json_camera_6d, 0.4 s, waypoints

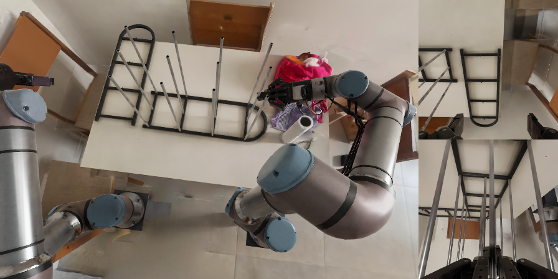R 196 -163 835, -94 7 34, -4 96 -28, 11. L -539 -190 697, 8 -21 98, -99 -13 5, 88. Camera 1035, 0 -29 -96
{"right": {"position": [0.196, -0.163, 0.835], "rotation": [0.346, 0.278, 0.896, -0.036, 0.958, -0.284], "gripper": 0.011}, "left": {"position": [-0.539, -0.190, 0.697], "rotation": [-0.120, 0.969, 0.214, -0.990, -0.134, 0.052], "gripper": 0.088}}

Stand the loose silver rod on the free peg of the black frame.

{"right": {"position": [0.196, -0.162, 0.841], "rotation": [0.345, 0.280, 0.896, -0.036, 0.958, -0.285], "gripper": 0.000}, "left": {"position": [-0.539, -0.190, 0.697], "rotation": [-0.120, 0.969, 0.214, -0.990, -0.134, 0.052], "gripper": 0.088}}
